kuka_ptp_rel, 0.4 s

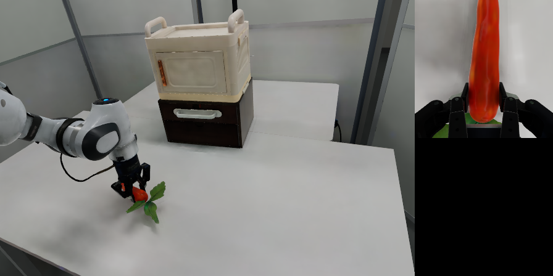R joints 30 6 -25 -129 2 133 -78, 520 51 41, -3 -2 -100, 99 -14 -3, 43. Camera 130 -555 667, 68 49 -55, 52 -85 -13

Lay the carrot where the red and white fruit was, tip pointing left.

PTP_REL {A1 -0.17, A2 1.52, A3 0.15, A4 -0.18, A5 1.20, A6 1.31, A7 -3.20}
GRIP(2.7)
